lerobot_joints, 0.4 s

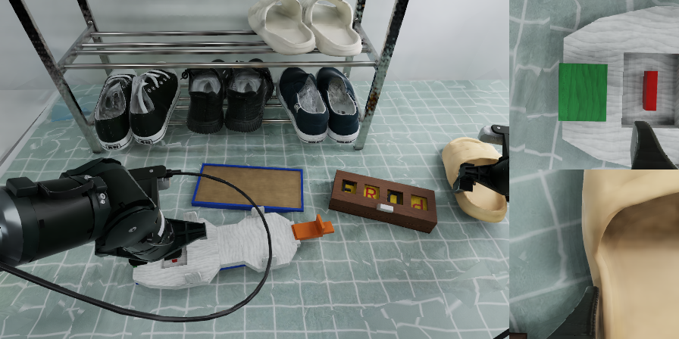R joints -17 109 -64 9 25 -9, 406 -424 37, 38 -10 -92, -27 -96 0, 83. L joints -34 78 -44 19 43 -63, 249 175 90, 31 5 -95, 18 -98 1, 22. Camera 2 35 527, 69 0 -72, -1 -100 0
{"right_j1.pos": -17.4, "right_j2.pos": 109.2, "right_j3.pos": -64.0, "right_j4.pos": 8.8, "right_j5.pos": 25.2, "right_j6.pos": -9.0, "right_grip.pos": 87, "left_j1.pos": -34.2, "left_j2.pos": 78.3, "left_j3.pos": -43.6, "left_j4.pos": 19.0, "left_j5.pos": 42.8, "left_j6.pos": -62.5, "left_grip.pos": 23}

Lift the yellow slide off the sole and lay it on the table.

{"right_j1.pos": -16.8, "right_j2.pos": 111.2, "right_j3.pos": -65.0, "right_j4.pos": 5.4, "right_j5.pos": 21.2, "right_j6.pos": -3.5, "right_grip.pos": 63, "left_j1.pos": -34.2, "left_j2.pos": 78.3, "left_j3.pos": -43.6, "left_j4.pos": 19.0, "left_j5.pos": 42.8, "left_j6.pos": -62.5, "left_grip.pos": 22}
